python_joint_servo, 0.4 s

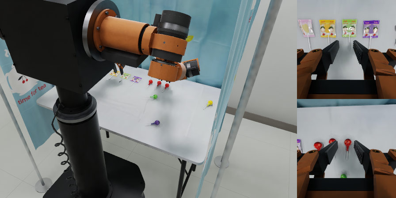R joints 149 -96 -117 -38 13 79 22, 627 -137 60, 29 -1 -96, -1 -100 0, 43. L joints -118 -93 144 -77 -9 86 -52, 568 158 66, 26 -1 -97, -2 -100 0, 37. Camera -544 -562 902, 71 33 -63, 43 -90 1
right.servo_j([2.599, -1.683, -2.034, -0.666, 0.229, 1.387, 0.385])
right.gripper.move(0.043)
left.servo_j([-2.060, -1.620, 2.512, -1.342, -0.158, 1.508, -0.915])
left.gripper.move(0.037)

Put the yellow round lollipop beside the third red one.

right.servo_j([2.600, -1.681, -2.024, -0.677, 0.224, 1.400, 0.381])
right.gripper.move(0.046)
left.gripper.move(0.038)
